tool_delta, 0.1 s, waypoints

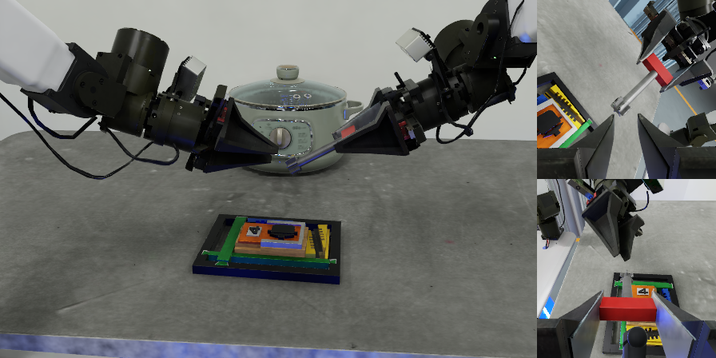R 91 191 610, -91 42 6, 8 2 100, 46. L -3 207 608, 93 35 9, 32 -69 -65, 21. Camera 368, 0 37 93, 100 0 0

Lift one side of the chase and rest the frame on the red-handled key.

R501500500500500501491 L492493500510500462500
